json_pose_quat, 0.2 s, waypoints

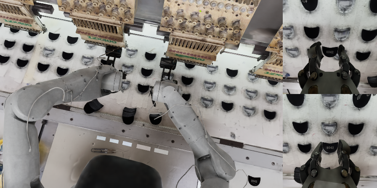R 560 -83 42, 44 0 -90, 3 -100 2, 50. L 566 158 41, 44 5 -90, 5 -100 -3, 50. Camera 180 -44 1194, 26 6 -96, 21 -98 0
{"right": {"position": [0.560, -0.083, 0.042], "rotation": [0.005, 0.974, 0.015, 0.228], "gripper": 0.050}, "left": {"position": [0.566, 0.158, 0.041], "rotation": [0.021, -0.973, -0.022, -0.227], "gripper": 0.050}}

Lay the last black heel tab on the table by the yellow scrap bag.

{"right": {"position": [0.540, -0.103, 0.044], "rotation": [0.004, 0.974, 0.016, 0.226], "gripper": 0.046}, "left": {"position": [0.543, 0.168, 0.050], "rotation": [0.015, -0.975, 0.004, -0.223], "gripper": 0.046}}
